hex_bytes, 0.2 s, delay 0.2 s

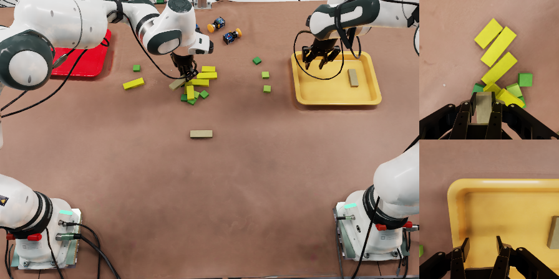R 403 946 741, -2 99 -12, 100 2 2, 52. L -107 954 703, -3 100 2, 67 3 -74, 29. Camera 1016, -1 91 41, 100 1 0

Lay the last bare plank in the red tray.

7BB6967FB8068347F265F75C6B580080A80877EFF7
